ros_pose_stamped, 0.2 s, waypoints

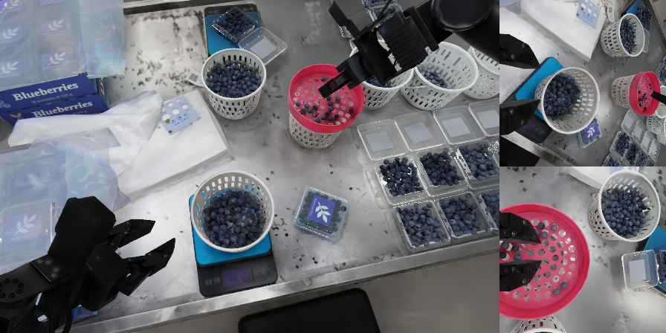R 572 -44 200, 34 17 -93, 43 -90 -1, 23. L 281 370 271, 41 -49 -77, -77 -64 0, 44. Camera 135 249 826, 40 -10 -91, -21 -98 1
right_pose: {position: {x: 0.5718, y: -0.0440, z: 0.1999}, orientation: {x: -0.957, y: -0.218, z: -0.188, w: 0.047}}
right_gripper: {position: 0.0227}
left_pose: {position: {x: 0.2812, y: 0.3695, z: 0.2711}, orientation: {x: 0.852, y: -0.398, z: 0.308, w: 0.145}}
left_gripper: {position: 0.0435}

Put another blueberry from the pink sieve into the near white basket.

right_pose: {position: {x: 0.5910, y: -0.0647, z: 0.1791}, orientation: {x: -0.959, y: -0.211, z: -0.186, w: 0.042}}
right_gripper: {position: 0.0228}
left_pose: {position: {x: 0.2812, y: 0.3693, z: 0.2709}, orientation: {x: 0.852, y: -0.397, z: 0.309, w: 0.144}}
left_gripper: {position: 0.0444}
